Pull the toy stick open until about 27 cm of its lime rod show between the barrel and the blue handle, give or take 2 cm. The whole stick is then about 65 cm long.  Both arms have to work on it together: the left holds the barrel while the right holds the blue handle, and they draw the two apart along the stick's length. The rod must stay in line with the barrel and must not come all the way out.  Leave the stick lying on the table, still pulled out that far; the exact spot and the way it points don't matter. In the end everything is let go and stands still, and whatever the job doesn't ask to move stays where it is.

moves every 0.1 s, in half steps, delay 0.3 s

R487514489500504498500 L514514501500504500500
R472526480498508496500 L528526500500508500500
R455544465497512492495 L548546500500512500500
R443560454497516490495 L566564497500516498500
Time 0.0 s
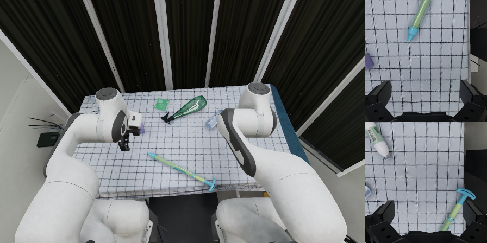C557 R557697356499600499498499400085e557611239 L433698354498600499496499400085e432612236

R436568449497516492495 L572574497498518496500
R436570445499516492500 L574580497496518496493
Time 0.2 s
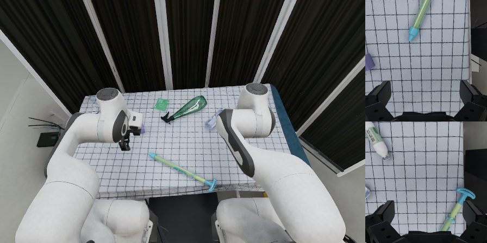C557 R556698356500600498496498400085e557611238 L434699354497600500495500400085e432612236

R440570444499518492500 L572582497496516496493
R444566446501518492500 L570580499496516496494
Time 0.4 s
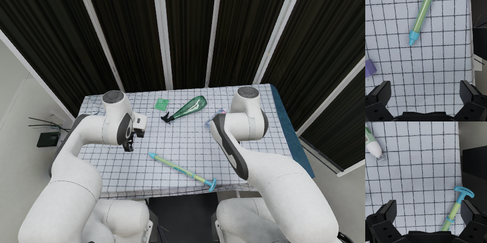C557 R552702353504600496492497400080e556612238 L438702354497600501491501400085e432612236

R446568446500518494494 L568582497496516496500
R446570446500518494494 L568584497496516496500
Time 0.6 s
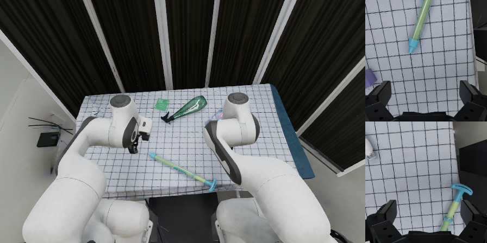C557 R547707350506600495489496401080e555612238 L443707354497600501486501401081e431611238

R450570447500518494495 L566584497496516496500
R452574447499518492500 L564586495496516496495
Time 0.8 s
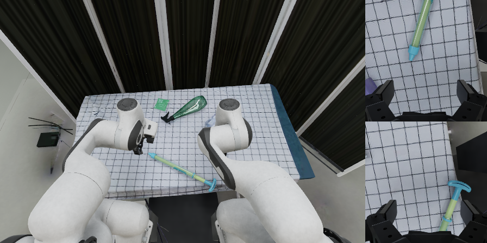C557 R542712346509599494484495401079e555612237 L447711354497600501482501402078e431610241

R452580449499518492500 L564590495496518496495
R454580451497518492500 L560588494496516496495
